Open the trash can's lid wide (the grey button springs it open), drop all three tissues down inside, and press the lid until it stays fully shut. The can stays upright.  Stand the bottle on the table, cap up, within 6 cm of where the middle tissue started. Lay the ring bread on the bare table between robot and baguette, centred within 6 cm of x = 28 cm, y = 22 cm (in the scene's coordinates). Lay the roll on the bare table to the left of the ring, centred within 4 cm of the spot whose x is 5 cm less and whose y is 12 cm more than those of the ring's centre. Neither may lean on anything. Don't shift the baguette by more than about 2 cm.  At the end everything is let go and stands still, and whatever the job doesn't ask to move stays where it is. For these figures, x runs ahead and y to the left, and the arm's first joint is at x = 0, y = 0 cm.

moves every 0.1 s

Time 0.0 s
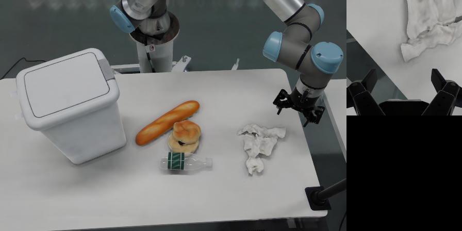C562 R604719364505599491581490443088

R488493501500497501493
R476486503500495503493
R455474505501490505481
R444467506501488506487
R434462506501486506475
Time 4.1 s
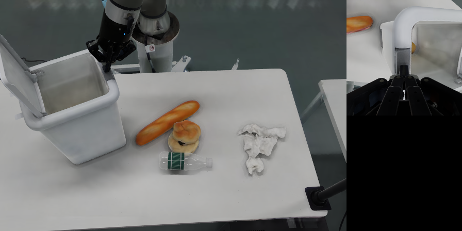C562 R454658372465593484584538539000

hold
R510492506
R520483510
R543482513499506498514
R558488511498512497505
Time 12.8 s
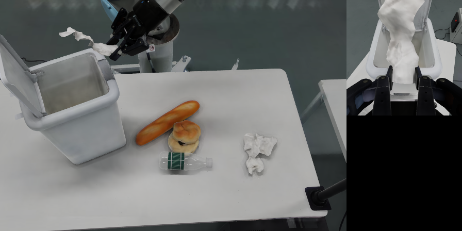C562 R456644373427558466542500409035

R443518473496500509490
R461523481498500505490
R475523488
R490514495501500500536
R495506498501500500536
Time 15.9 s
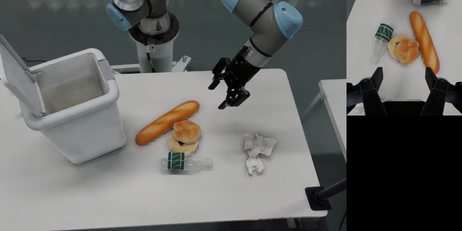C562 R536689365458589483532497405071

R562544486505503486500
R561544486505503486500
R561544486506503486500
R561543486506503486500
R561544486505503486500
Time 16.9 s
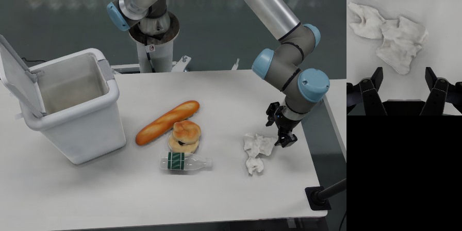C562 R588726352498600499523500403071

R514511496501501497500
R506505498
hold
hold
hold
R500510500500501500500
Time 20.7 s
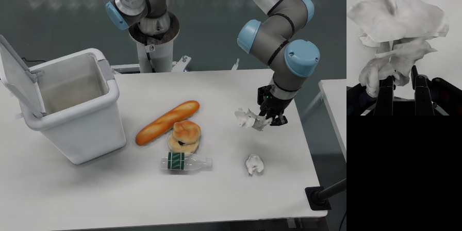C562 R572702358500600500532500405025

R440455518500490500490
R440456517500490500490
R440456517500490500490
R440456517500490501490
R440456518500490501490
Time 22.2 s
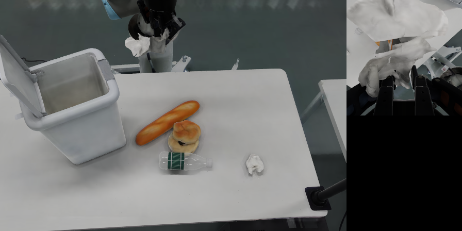C562 R490640384500600500574500433025

R436461510500489500490
R432473499500493500490
R429482490500496500490
R428497477
R430503471
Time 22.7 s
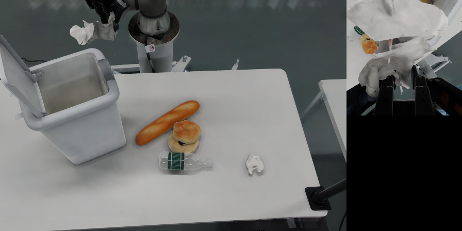C562 R459630381500600500580500440025

R437518470
R443525472
R460529481
R473526487
R489515495500500500536
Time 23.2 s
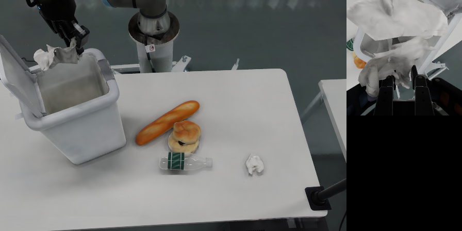C562 R439640372500600500580500440025

R495507497500500500536
R499501499501500500536
R499501499501500500527
R499501500501500500515
R499502500
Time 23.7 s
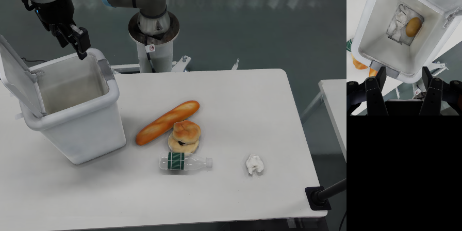C562 R438640372500600500580500440061

hold
hold
hold
hold
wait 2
R512499505
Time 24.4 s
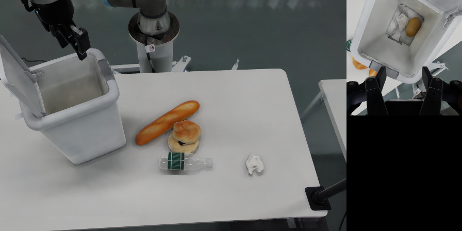C562 R438641372500600501580500440061

R525499509
R547498518
R559498522
R570503521
R572509516
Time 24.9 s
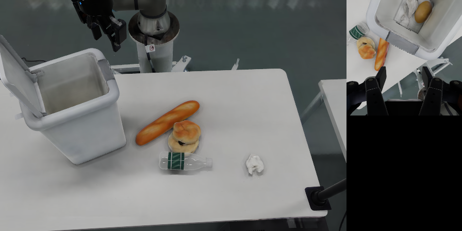C562 R462641379500600501580500440061

R571521504499495500500
R568529495499490500500
R562538483500487500506
R558542477500488500506
R555546472500488500508
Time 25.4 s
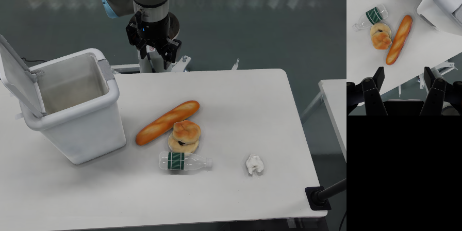C562 R488654374500600500587500451067

R554547472500487500500
R554547472500487500500
R554547473500488500500
R554547473500488500505
R554547473500488500505
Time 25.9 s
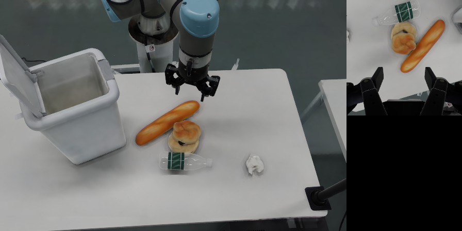C562 R513676361500600500595500469070

R554547472500487500506
R554546472500487500500
R554546472500487500500
R554546472500488500500
R555547472500488500500
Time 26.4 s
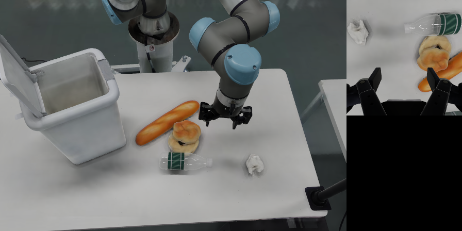C562 R539699346500600500600500490076

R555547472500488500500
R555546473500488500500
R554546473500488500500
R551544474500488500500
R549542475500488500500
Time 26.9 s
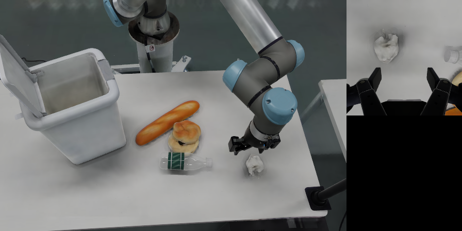C562 R563720333500600500600500509076

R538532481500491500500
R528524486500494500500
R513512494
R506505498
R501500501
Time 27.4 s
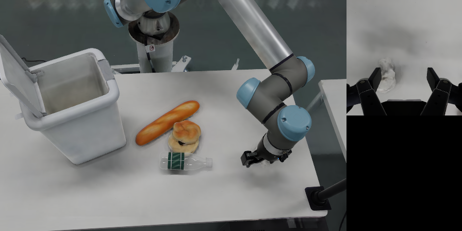C562 R572728328500600500599500516076

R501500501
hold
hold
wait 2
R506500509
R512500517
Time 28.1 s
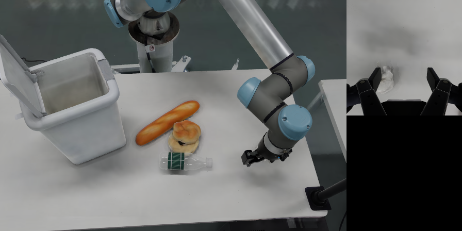C562 R573728330500600501599500516076

R519499528
R522498533
R520498530
R516498522
R508499510
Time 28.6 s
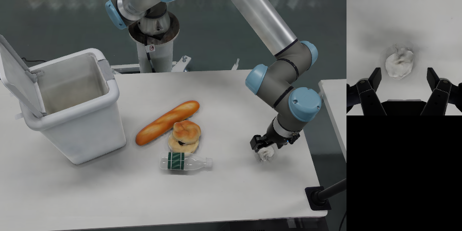C562 R582728342500600501599500517076

R503499504
hold
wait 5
R502509499
R504520498500499500500
R505529498
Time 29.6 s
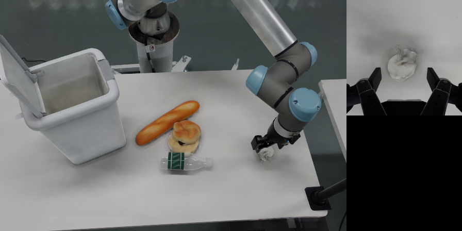C562 R583732342500600500599500517076

R504532499500498501500
R503528501
R501525501
R500514502501500500460
R500507501501500500460
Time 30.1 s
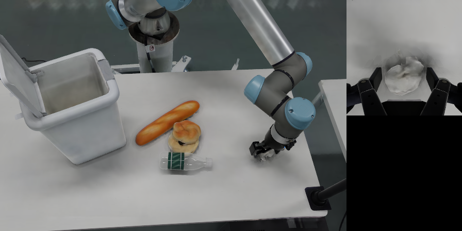C562 R584741341500600500598500518066

R500502501500500500460
R500502500500500500460
R500502500500500500460
R501501501500500500460
R500494501500500500460
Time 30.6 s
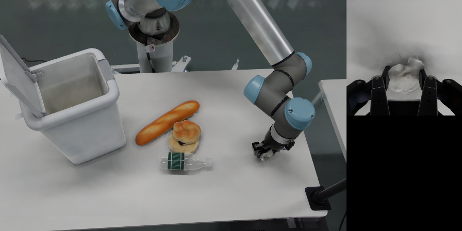C562 R584741341500600500598500518048

R500485500
R501470500
R502460499
R501463500
R501470500
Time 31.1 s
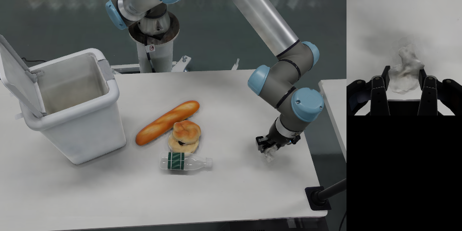C562 R583729342500600500598500518048

R501484500
R501492500
R501498500
R501498500
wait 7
R489492504500504500490
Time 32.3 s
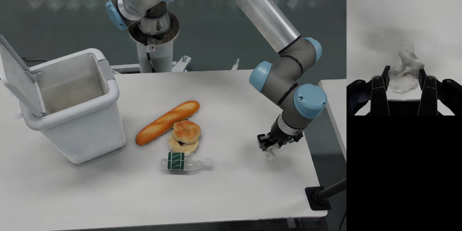C562 R584725342500600500598500518048

R478484508500507500490
R459470514500514500490
R448463517500518500490
R439456520500521500490
R438456521500521500490
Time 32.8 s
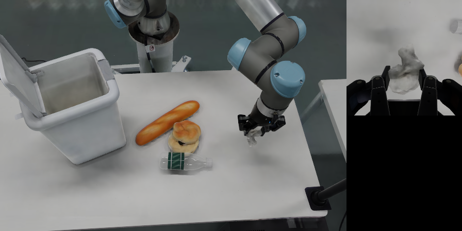C562 R564710349500600500600500493047

R438455521501521500490
R438455521501521500490
R438455521500521500490
R438456521500521501490
R438456521500522501490
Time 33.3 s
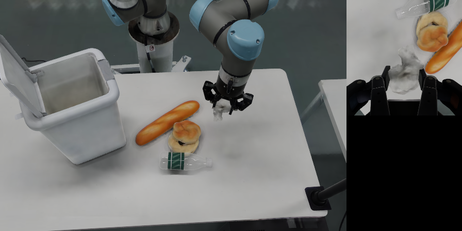C562 R536688359500600500592500461047

R438456521500522500490
R437455521500521500490
R437455521500521500490
R438456521500521500490
R439455521500522500490
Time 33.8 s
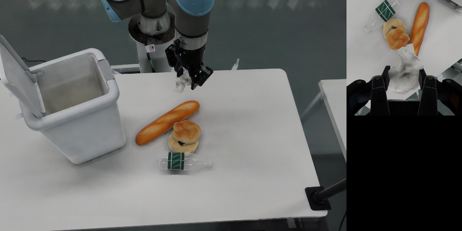C562 R510669369500600500576500435047

R438456521500521500490
R439455521500521500490
R435458517500522500490
R433461512500523500490
R428473499500516500490
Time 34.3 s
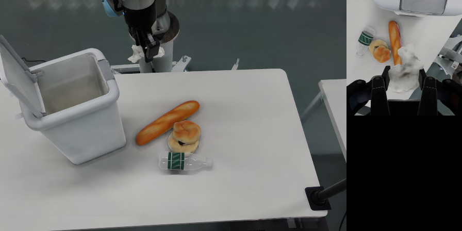C562 R478648378500600500547500411047

R426483490500509500490
R425497477
R427505471
R432515468
R437520470
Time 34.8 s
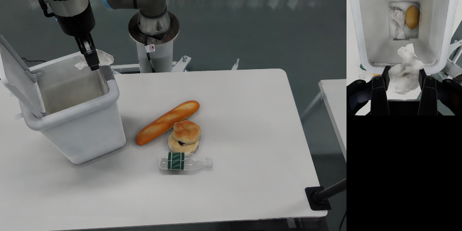C562 R445648368500600500542500409047

R455524479
R470524486
R488516494500500500536
R494508497501500500537
R499502500501500500537
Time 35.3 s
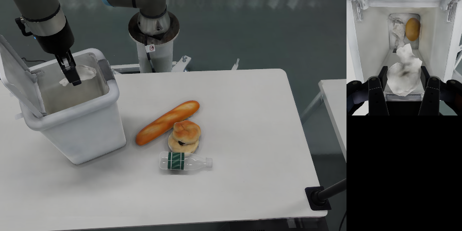C562 R435654363500600500542500409061

R499502500501500500528
R499502500500500500516
R499502500500500500505
R499502500
hold
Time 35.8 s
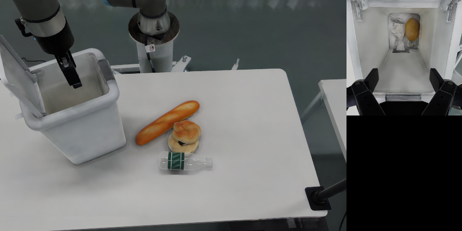C562 R435654363500600500542500409084

hold
hold
hold
R493493507495500498475
R486485515490500495475
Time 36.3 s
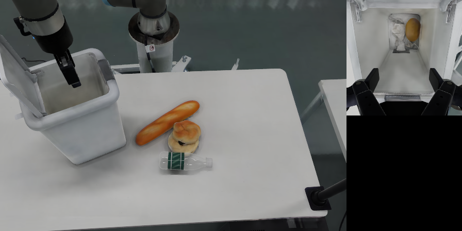C562 R434653364502600497542496409075

R475470530482500491460
R469461538477500489460
R457456538472500487460
R451456532471500487460
R440466510478500490468
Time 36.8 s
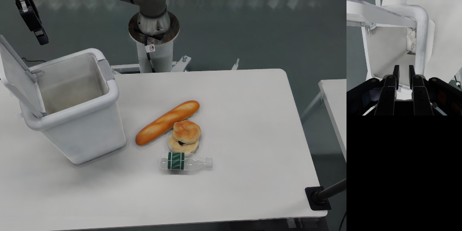C562 R416636379519589459538455419012

R435476492487500494482
R432486471492500496494
R436489465492500496500
R472492454495500497500
R507493447
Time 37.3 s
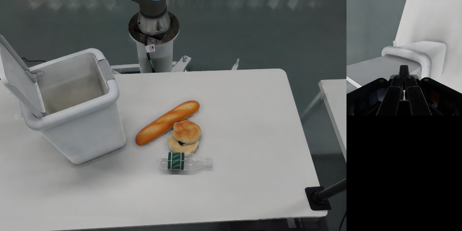C562 R392630365524582448534443426000

R542493469502500501500
R550492495504500502500
R557495515508500504500
R556499514511500505500
R556509513512500506500
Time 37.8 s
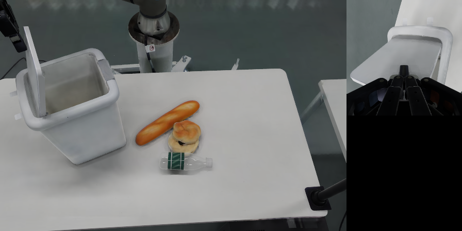C562 R415629363520588458537453420000

R554515512512500506500
R551524511511500506500
R548529510511500506500
R542537508511500505500
R538540506511500505500
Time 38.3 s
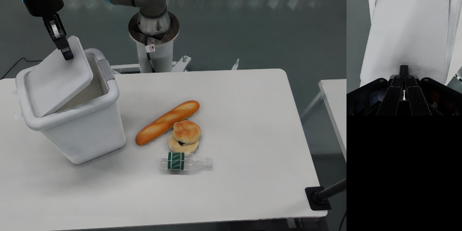C562 R437642367512596475540472413000

R528538504509500504500
R521533502507500504500
R512524500505500503500
R509520500504500502500
R505515500
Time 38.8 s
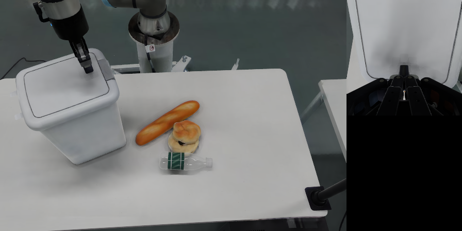C562 R445655368507598484541483410000

R504513501
R502507500
R501502500
hold
hold
R509492507
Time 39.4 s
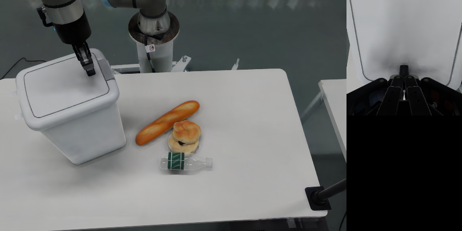C562 R445658368507599485541483410000

R517485514
R537480525
R549482531
R562493532499499500514
R565503529
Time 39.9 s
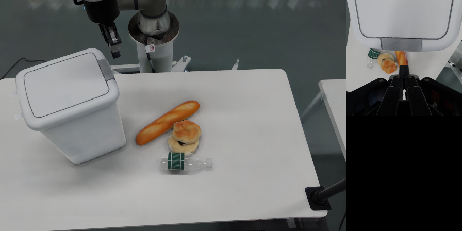C562 R465652379507599485541483411007

R555518515499482504518
R542526504499467508507
R530538491499456511519
R528545487500457511514
R527549484500456511529
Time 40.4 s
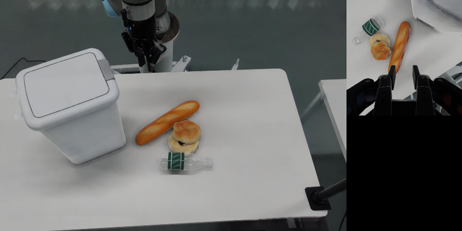C562 R483667378502599486583491445032

R527549484500456510519
R526549484499456510532
R526549483499457510520
R526549483499457511532
R527549483499457511520
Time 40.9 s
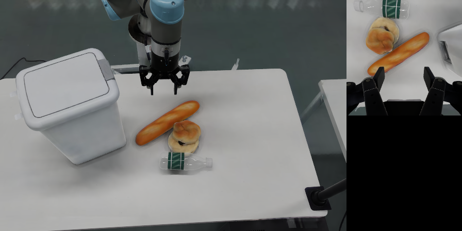C562 R493688371496599485600505505066

R526549484500456511521
R527550484500456510509
R526549483500456510505
R527550483499457510500
R525547484499459510500
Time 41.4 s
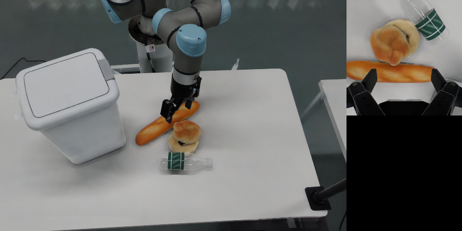C562 R505710363492598480570520568088

R524545486499461510500
R519534489500470508500
R514525492500478506500
R507511496500490502500
R504504498500495501500
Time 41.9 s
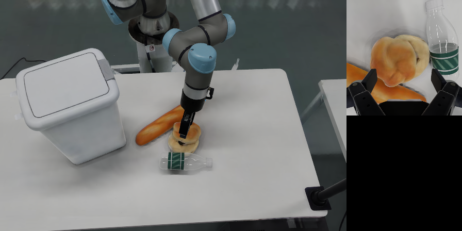C562 R513725358491597476532526591088

hold
hold
hold
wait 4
R500509501
R499519502
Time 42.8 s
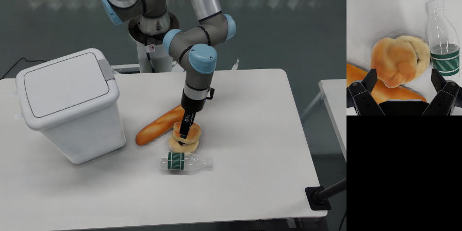C562 R513726358491597476531526591088

R499524503
R500521503
R501518503
R501518503
R500517503
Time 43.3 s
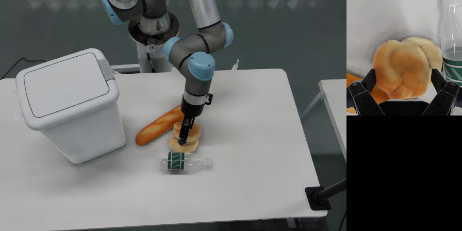C562 R513735359491597476531526591088

R500516503
R500514503
R501514503
R500509502
R500505502
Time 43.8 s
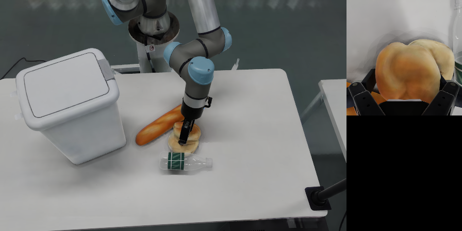C562 R514741360491597476531526591088

R499500501
R500499501
R500498500500500499485
R500497500499500499485
R500490500499500499487
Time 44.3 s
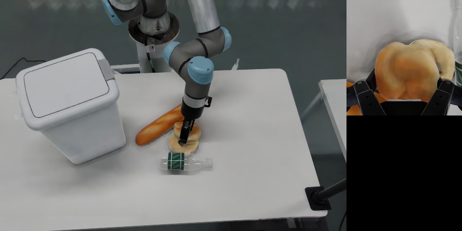C562 R514741360492597476531526591080

R499484500500500500493
R500472500500500500493
R500465499500500500493
R500466500
R500472500
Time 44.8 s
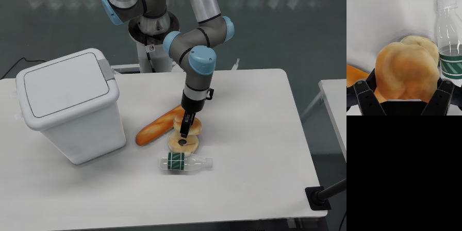C562 R514729361491597476531525592080

R500484500
R500492499
hold
hold
R506499512501500499490
R511498524503500499490
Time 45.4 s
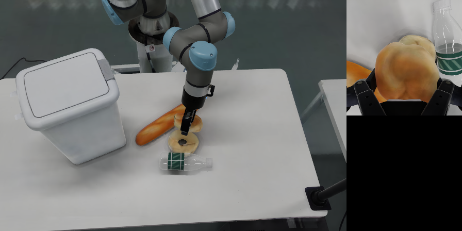C562 R515726363492597477531525592080

R521498545506500498490
R527497556508500497490
R532497566510500496490
R532497568510500497490
R533498569510500497490
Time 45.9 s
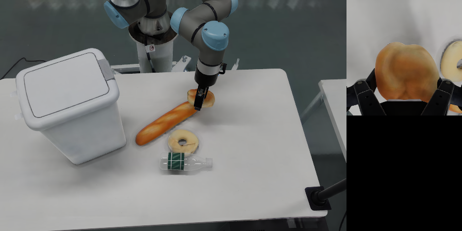C562 R528725389496599490532511594080

R533499569510500497490
R526519556508500497490
R519538543506500498490
R509544521503500499490
R504537509
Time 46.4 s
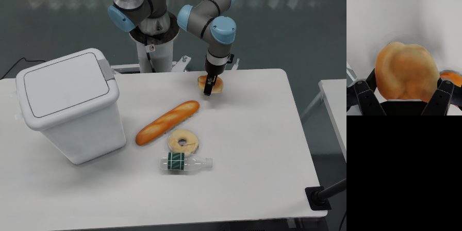C562 R538736409500600500532500595080

R500527501
R499523501
R499512501500500500514
R499505501500500500508
R500500500500500500508
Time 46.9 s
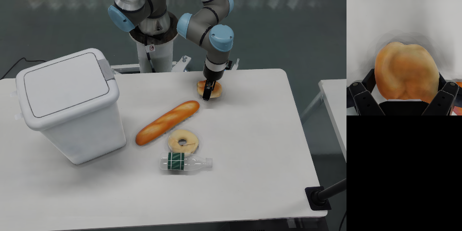C562 R538743409500600500532500595087

hold
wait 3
R499490501
R499480501
R500463498
R500454496
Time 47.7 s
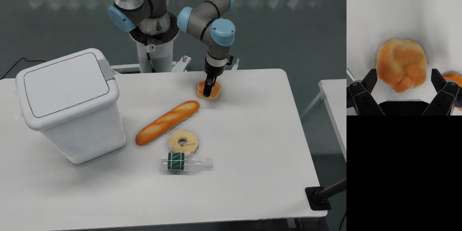C562 R538735409499600500532500595088

R492455476500507500491
R483464457500513500491
R475484438500518500482
R472498434500519500490
R471507432500520500483
